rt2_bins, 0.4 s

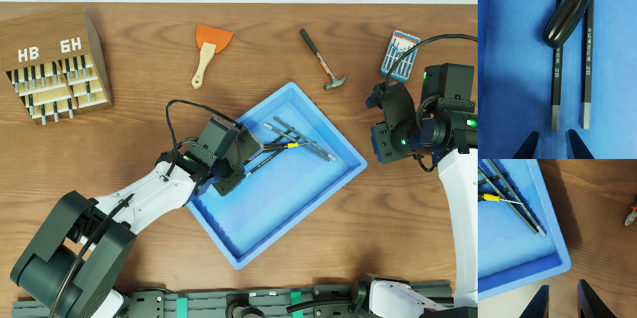R 294 -268 199, 32 11 -94, 28 -96 -1, 17. L 291 2 45, 29 -40 -87, -80 -60 1, 17. Camera 30 30 885, 32 -4 -95, -3 -100 3

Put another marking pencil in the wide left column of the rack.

0 128 128 128 128 128 128 210 128 127 121 126 128 121 212
